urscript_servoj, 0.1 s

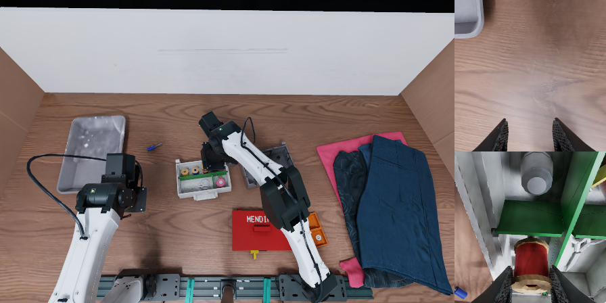R joints 35 139 119 -60 -20 114, 389 86 61, -5 38 -92, -98 -21 -4, 25. L joints 0 68 56 -63 -12 2, 232 295 172, 24 23 -94, 5 -97 -22, 30. Camera 41 18 876, 45 -1 -89, 0 -100 1
servoj([0.6120, 2.4253, 2.0811, -1.0418, -0.3465, 1.9920]) # right
rq_move(185) # right
servoj([0.0073, 1.1947, 0.9825, -1.1082, -0.2181, 0.0363]) # left
rq_move(170) # left

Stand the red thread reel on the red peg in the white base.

servoj([0.6108, 2.4738, 2.0854, -1.0362, -0.3511, 1.9915]) # right
rq_move(203) # right
rq_move(172) # left
